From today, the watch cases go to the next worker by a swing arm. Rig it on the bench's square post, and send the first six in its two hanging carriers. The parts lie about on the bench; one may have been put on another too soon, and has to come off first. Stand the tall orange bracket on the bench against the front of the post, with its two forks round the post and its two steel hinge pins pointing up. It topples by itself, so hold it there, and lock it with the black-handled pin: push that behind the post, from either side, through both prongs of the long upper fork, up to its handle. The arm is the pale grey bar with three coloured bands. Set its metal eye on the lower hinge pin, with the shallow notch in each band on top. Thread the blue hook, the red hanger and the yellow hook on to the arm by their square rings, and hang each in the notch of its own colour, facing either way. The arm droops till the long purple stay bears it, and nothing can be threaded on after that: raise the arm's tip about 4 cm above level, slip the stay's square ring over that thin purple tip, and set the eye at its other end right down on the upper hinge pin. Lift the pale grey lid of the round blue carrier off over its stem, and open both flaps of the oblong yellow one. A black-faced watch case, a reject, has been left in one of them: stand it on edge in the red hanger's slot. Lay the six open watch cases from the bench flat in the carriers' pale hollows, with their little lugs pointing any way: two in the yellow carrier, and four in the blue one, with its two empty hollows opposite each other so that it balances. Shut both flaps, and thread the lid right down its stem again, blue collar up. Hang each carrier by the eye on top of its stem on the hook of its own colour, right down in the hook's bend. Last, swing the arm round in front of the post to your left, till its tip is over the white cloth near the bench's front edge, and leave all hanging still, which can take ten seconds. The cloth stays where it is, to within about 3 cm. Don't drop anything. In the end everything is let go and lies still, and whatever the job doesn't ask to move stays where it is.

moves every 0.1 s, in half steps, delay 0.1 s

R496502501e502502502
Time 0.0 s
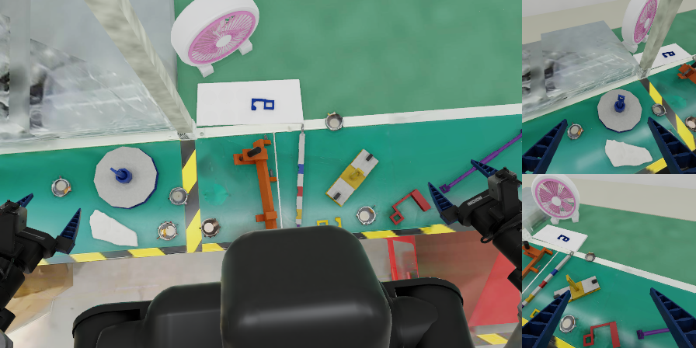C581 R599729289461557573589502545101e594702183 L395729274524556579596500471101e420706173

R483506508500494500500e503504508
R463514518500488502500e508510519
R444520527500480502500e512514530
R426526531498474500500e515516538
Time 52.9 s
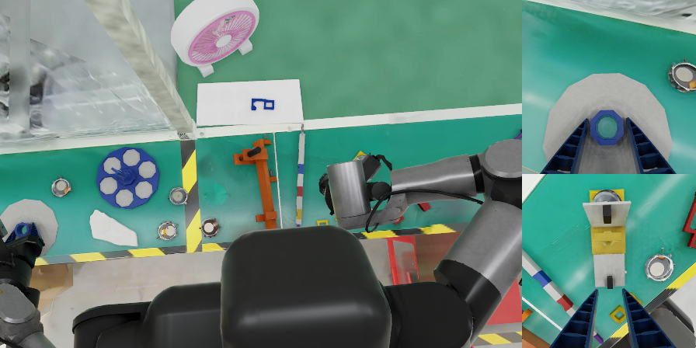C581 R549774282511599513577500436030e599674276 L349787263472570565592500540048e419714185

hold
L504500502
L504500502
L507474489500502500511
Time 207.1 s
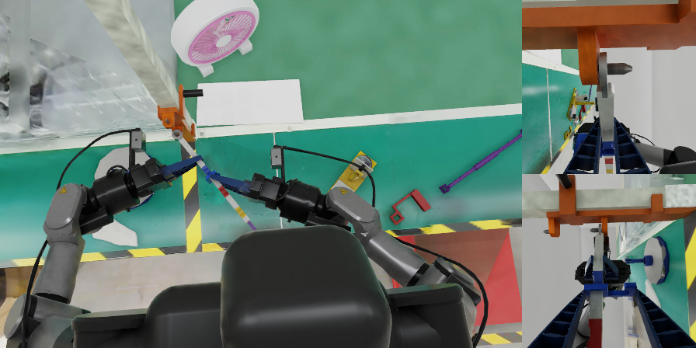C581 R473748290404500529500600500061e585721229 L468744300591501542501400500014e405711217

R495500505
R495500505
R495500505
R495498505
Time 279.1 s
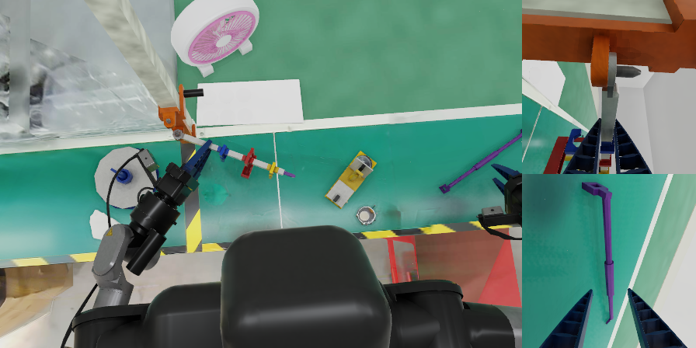C581 R648777298480569569464429561044e622684221 L473744310556501583493400506014e421718193

R496516518500498500485
R493520523500500502492
R491520523
R494514515
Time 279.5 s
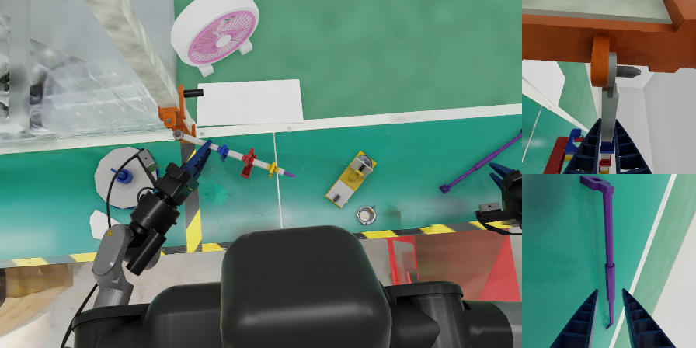C581 R647780301480570569464430561030e621687224 L473744310556501583493400506014e421718193

R492514515
R494520517
R491522523
R491520523
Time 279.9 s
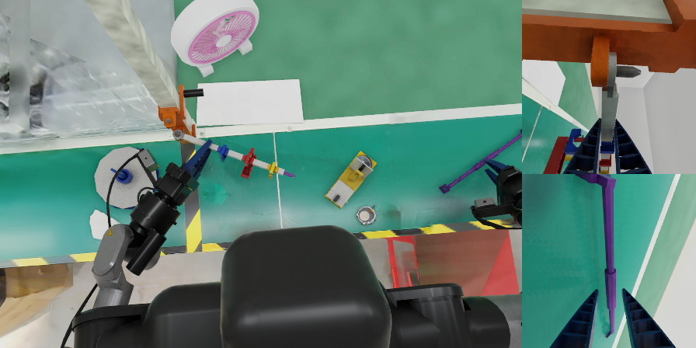C581 R646784304480570569464430561030e618691229 L473744310556501583493400506014e421718193

R494514517
R495506507500498502470e487514521
R498502504500498500470
R500500502500500500485
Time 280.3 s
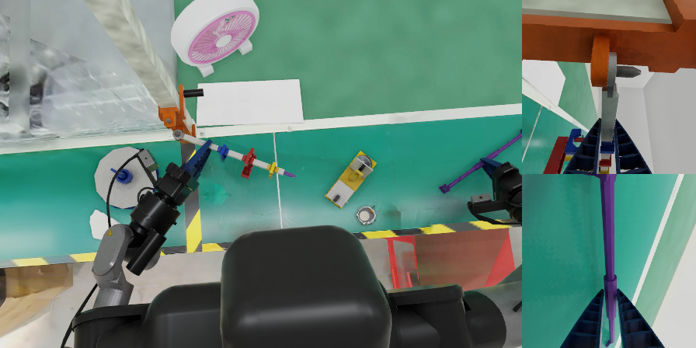C581 R645786307479570568464429561015e615695234 L473744310556501583493400506014e421718193

R498502500500500500487
R498502500500500500487
R498502500500500500487
R502462500
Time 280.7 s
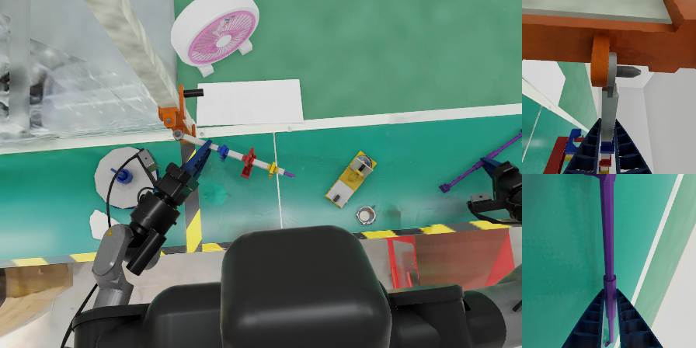C581 R645786307479570568464429561013e616694233 L473744310556501583493400506014e421718193

R498454498
R499424494
R497404494
R503384494
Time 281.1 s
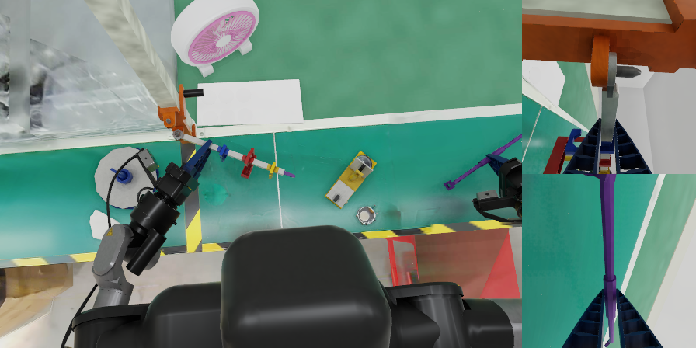C581 R645774308479569569464429561013e622682225 L473744310556501583493400506014e421718193

R499436490
R499486490
R501504496
R500500500
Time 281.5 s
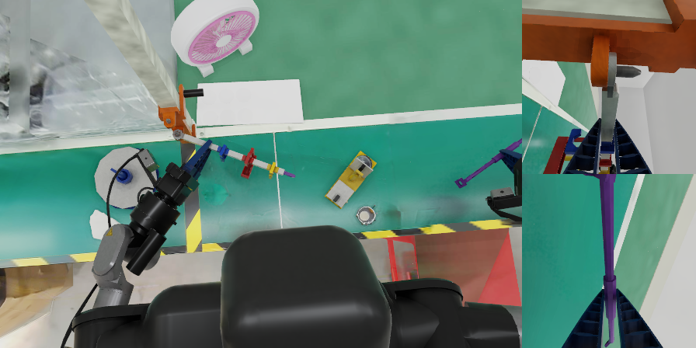C581 R645762307479570568463429561014e627669221 L473744310556501583493400506014e421718193

hold
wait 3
L499498494498508498490
L497498490499516496490
L495498489499518496490
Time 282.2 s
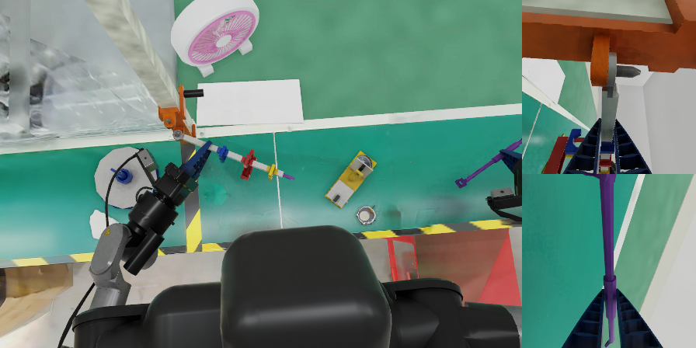C581 R645762307479570568463430561013e627669222 L473744309560501580492400506014e420718194

L495498491497514496490
L495498493497512496490
L497498494499514496490
L497500494498512498490
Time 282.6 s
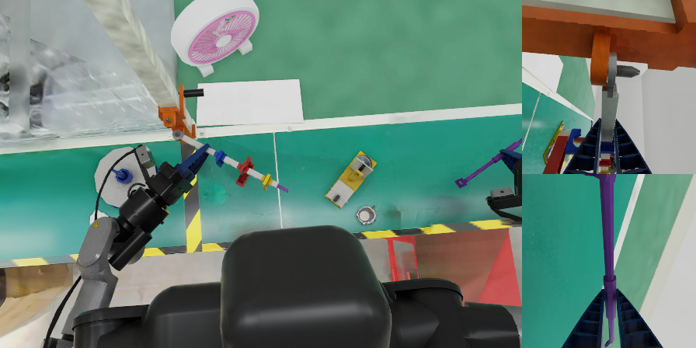C581 R645762307479570568463429561013e627669221 L472743307568499573490401509014e414716198

L499500494496510498490
L499500494496510498490
L497500494498512498490
L499500496498506498490
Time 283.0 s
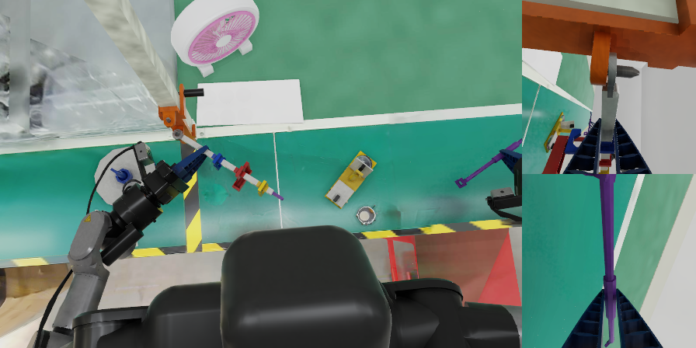C581 R645762307479570568463429561014e627669221 L471742306573499568489401511014e411714201

L499500496498506498490
L499500494496510498490
L497500496496510498490
L497500496498510498490
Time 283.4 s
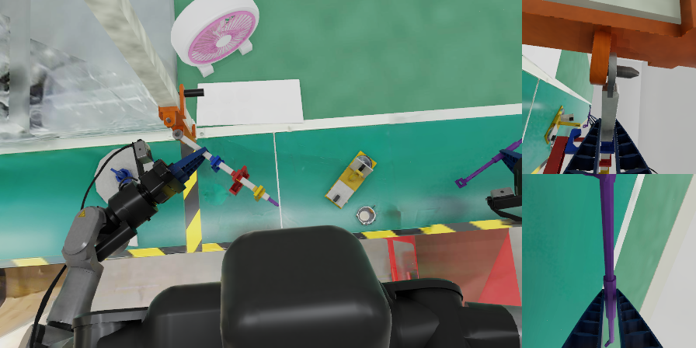C581 R645762307479570568463429561014e627669221 L471742305577499563488402513014e409713204

L497500494498510498490
L497500494496510498490
L499500496496508498490
hold
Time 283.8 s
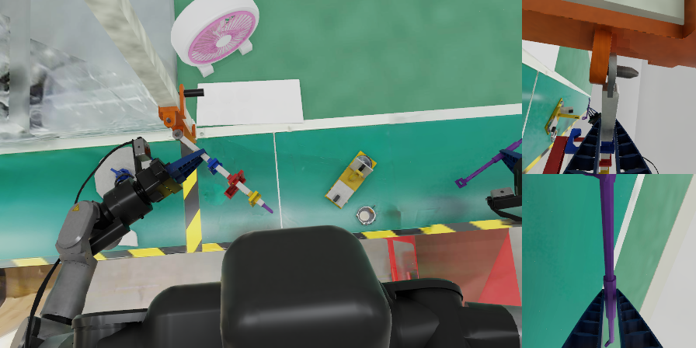C581 R645762307479570568463429561014e627669221 L470741303581498558487402515014e407712207

hold
hold
hold
hold
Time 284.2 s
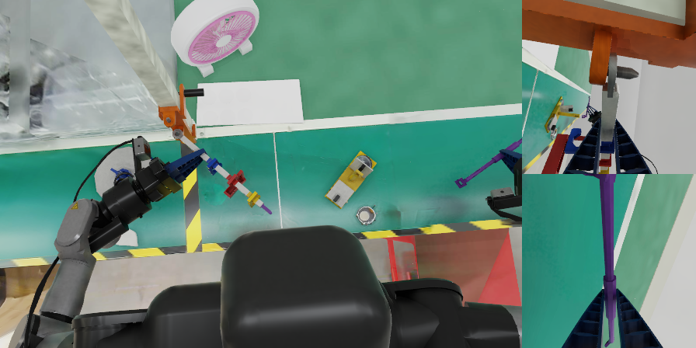C581 R645762307479570568463429561014e626669222 L470741303582498557487402516014e407712208

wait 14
R488502502500498502490e500504500
R456506511501492508490e498510502
R410510523502482514490e497520508
R363510531503474521490e495528511
R324502536507464525490e492536515
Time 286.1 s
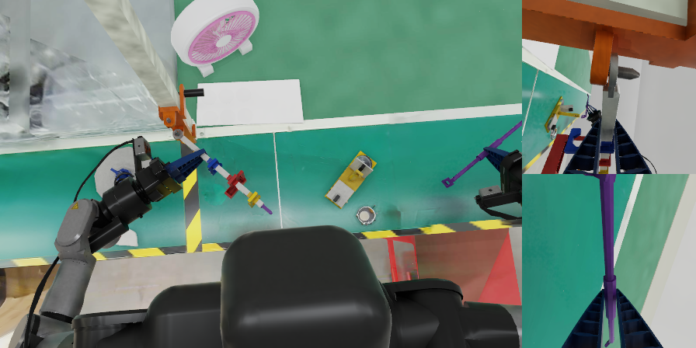C581 R632764310468568566464427557014e626672223 L470742303582498557487402516014e407712208

R290492536509456527490e487542523
R266478531508450529490e484546530
R248460518511442528490e479550538
R242442503515436524490e474552545
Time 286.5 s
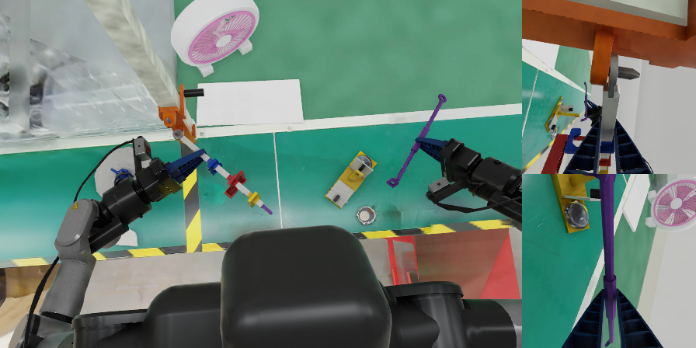C581 R589762315436556553462417542014e623681227 L470742303582498557487402516014e407712208

R244426486517430522490e469550555
R256418467520428517490e464548564
R276414453525430509490e459542567
R298414440530430504490e457534571
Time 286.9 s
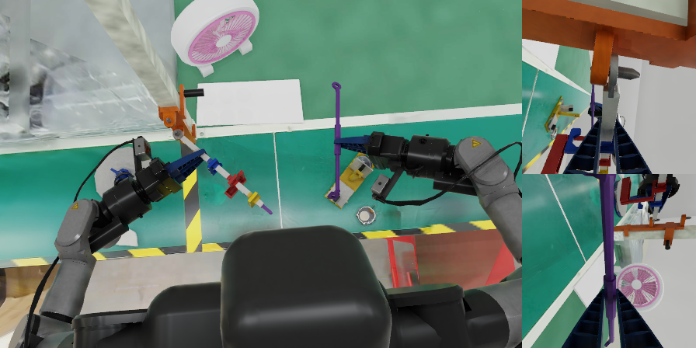C581 R533746308410541514460409507014e616691240 L470742303582498557487402516014e407712208

R325420433533434498490e452528575
R351426433537440495490e450520572
R377434438539446493490e449514570
R400446445539452491490e449506566
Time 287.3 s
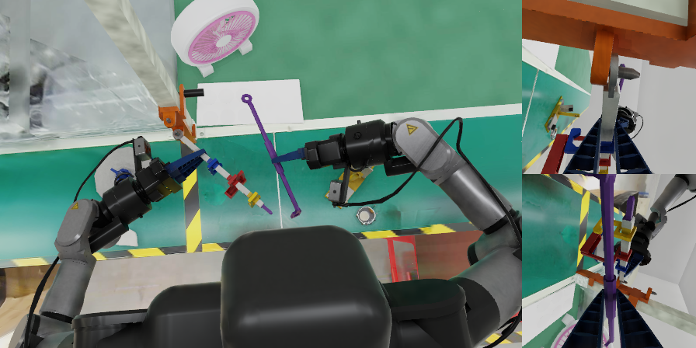C581 R505734295411544488460413472014e608696252 L470742303582498557487402516014e407712208

R419454453537460491490e452502558
R434460461533468492490e457498549
R449468471529476494490e465496540
R466476482523484495490e474494529
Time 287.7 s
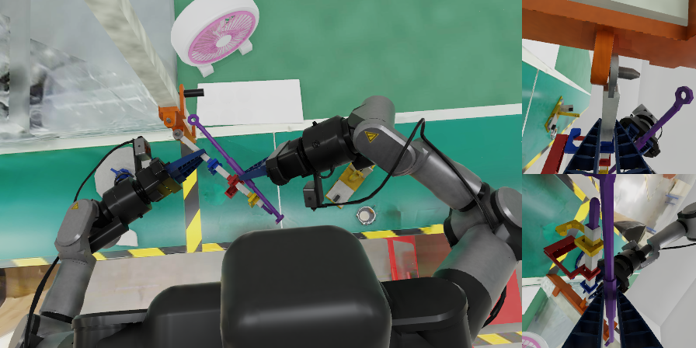C581 R490726287420555478466426442014e599696262 L470742303582498557487402516014e407712208

R479486489514490498490e486496518
R490494497506496499490e493498507
hold
hold
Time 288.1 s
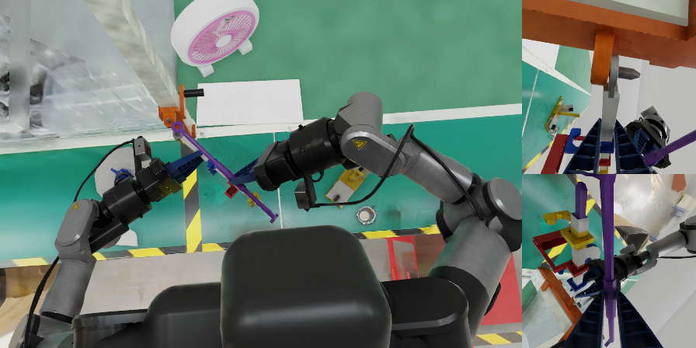C581 R486723285422558478468432434014e596696266 L470742303582498557487402516014e407712208

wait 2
R498500502
R498502504
R497504508
R499506508500498500490
R497504506
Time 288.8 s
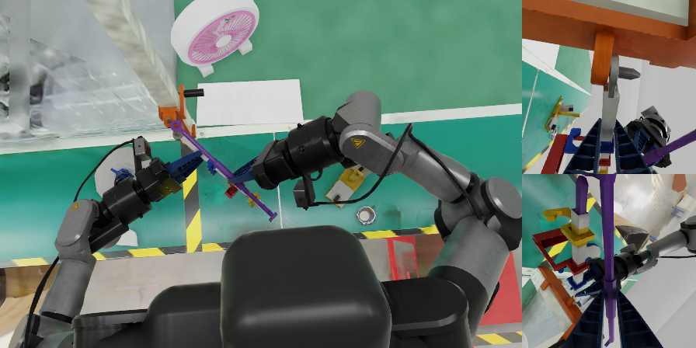C581 R485723286422558478468432434014e595696266 L470742303582498557487402516014e407712208

R495502505
R495502505
R495504505
R495504505
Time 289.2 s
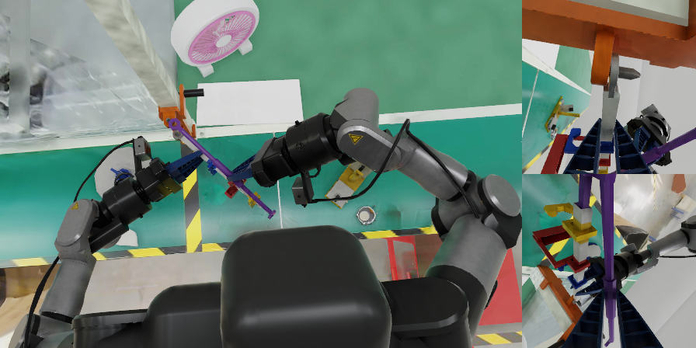C581 R485724287422558477469432433014e594696267 L470742303582498557487402516014e407712208

R495502505
R498502504
R498502504
R495502505
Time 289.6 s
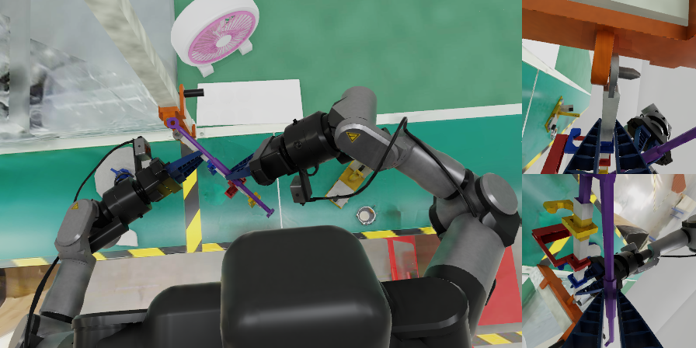C581 R484724287422558477469432434014e593696268 L470742303582498557487402516014e407712208

R493502507
R493504507
R495504505
R498502504
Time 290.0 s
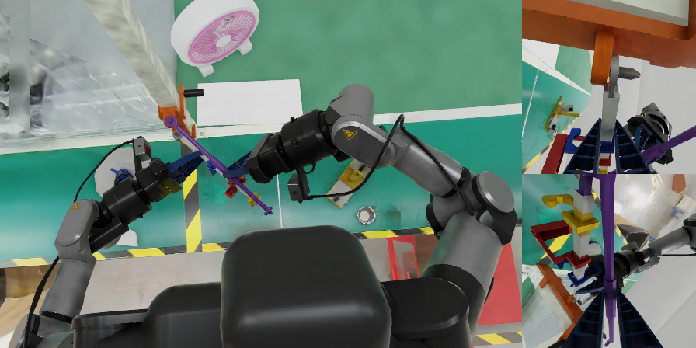C581 R483724288422558477469432434014e592696269 L470742303582498557487402516014e407712208

R498502504
R495502505
R495504505
R495504505
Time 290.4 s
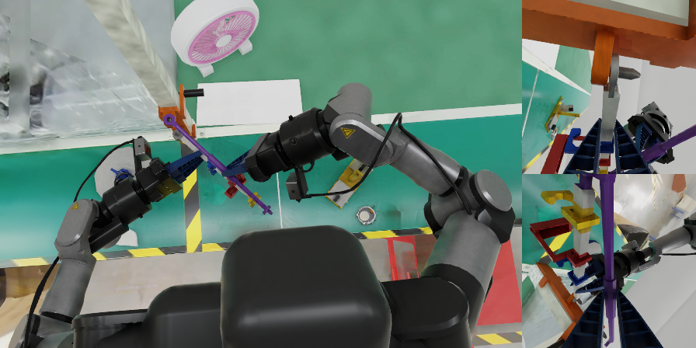C581 R482724289422558477469432434014e591696269 L470742303582498557487402516014e407712208

R495502505
R496502503
hold
hold
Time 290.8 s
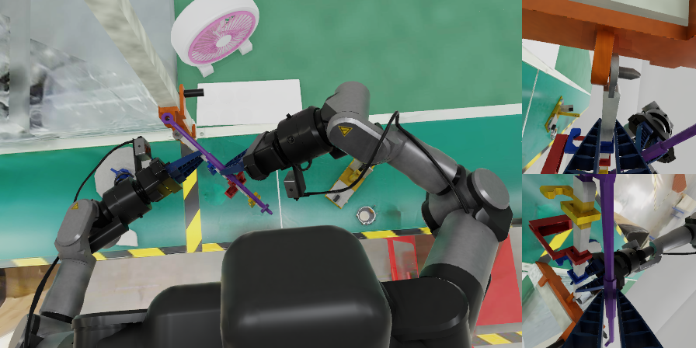C581 R481724290422558477469432433014e590696270 L470742303582498557487402516014e407712208

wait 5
R502502500498500498490
R502506500497500496490
R502508498495500495490
R501508496495500495490
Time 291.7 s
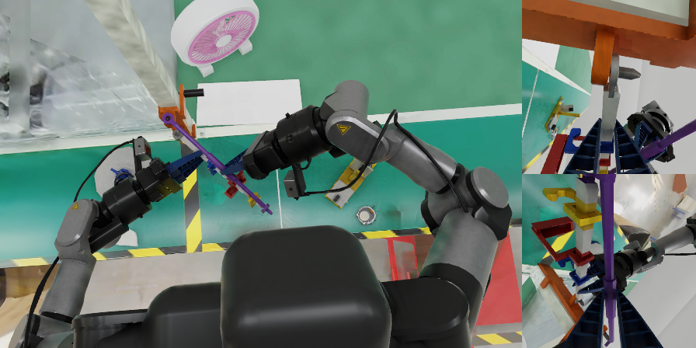C581 R481725290423559476467432435014e589696271 L470742303582498557487402516014e407712208

R502508496495500493490
R504508497493500493490
R502504498
Re503488506
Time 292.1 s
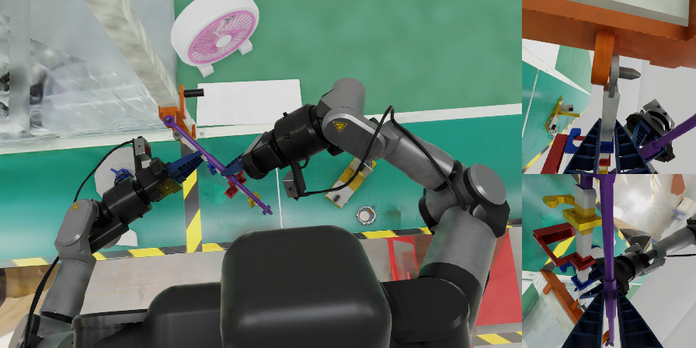C581 R481726290425561474465431437014e588695272 L470742303582498557487402516014e407712208

Re505488505
hold
hold
hold
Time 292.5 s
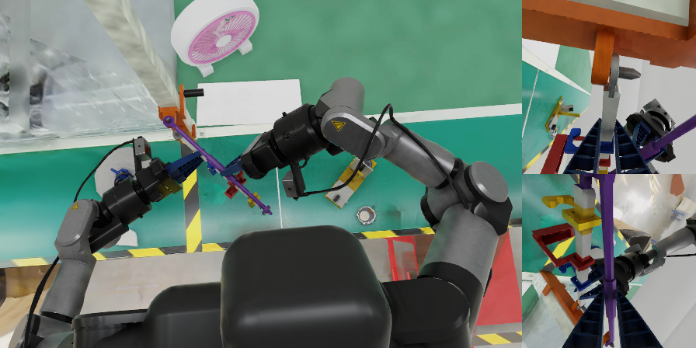C581 R481726289425561474465430437013e589694273 L470742303582498557487402516015e407712208

hold
hold
R502502500500500498520
R502502500500500498520
R500500500500500500515
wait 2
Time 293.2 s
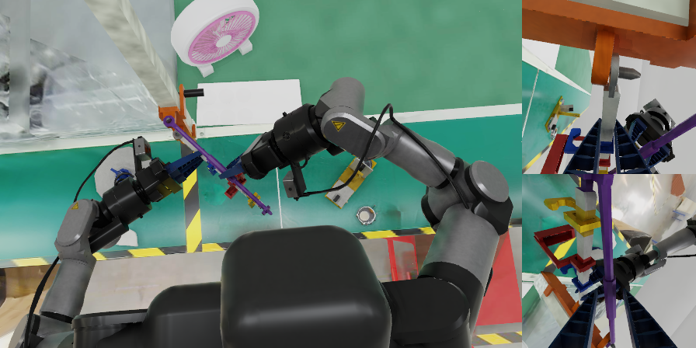C581 R481727289426562474464430438032e589694273 L470742303582498557487402516015e407712208

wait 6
R517486508e510492499
R550460518e531476498
R559454524e537470497
R532474514e520482499
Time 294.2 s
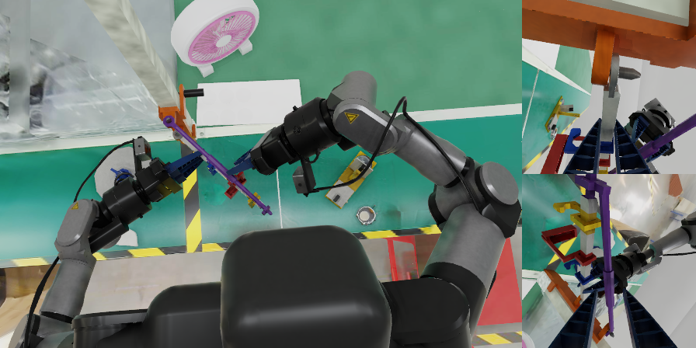C581 R487722291426561473465430438032e592692272 L470742303582498557487402516015e407712208

R508494503
hold
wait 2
L500504500504502502490
L500506498505502505490
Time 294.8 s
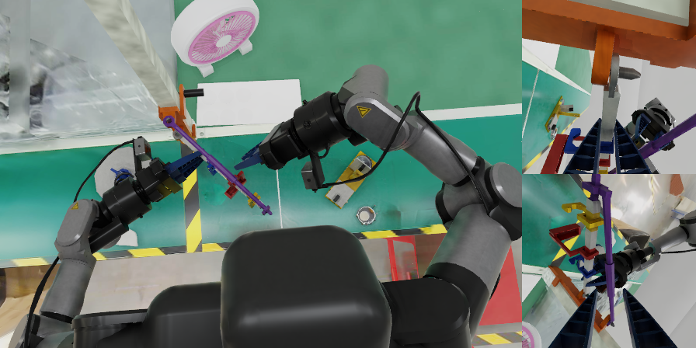C581 R490720293425561474464430438032e594690272 L470742303582498557487402516015e407712208

L500508500505500507490
L500508500505500507490
L500508500505500507490
L500508498505502507490
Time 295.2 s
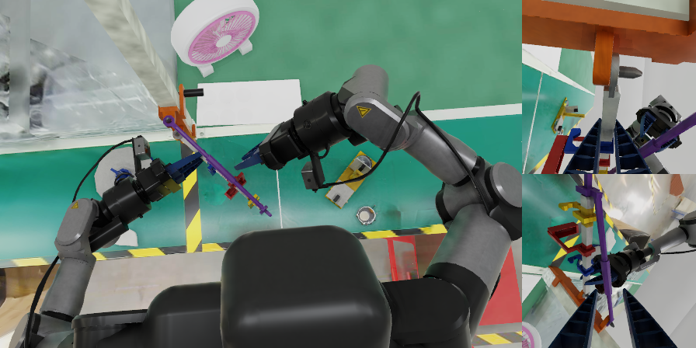C581 R490720293426561474464430438032e594690272 L470743303583500556492401511015e407712208

L500508500505502507490
L500506500
L500504500
hold
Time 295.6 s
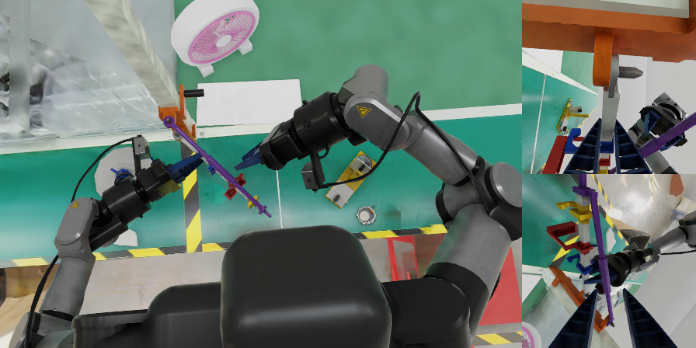C581 R490720293426562474464430438032e594690272 L470744303583500556494401509015e407712209

L500504500500500502520
L500504500500500502520
L500502500500500500515
hold
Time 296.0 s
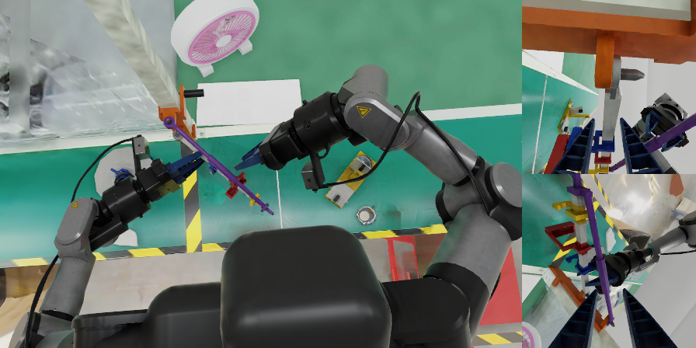C581 R490720293426562474464430438032e594690272 L470745303583501556495401509032e407712209

hold
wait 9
L483500488e495494491
L450500467e485484476
L438502464e481480471
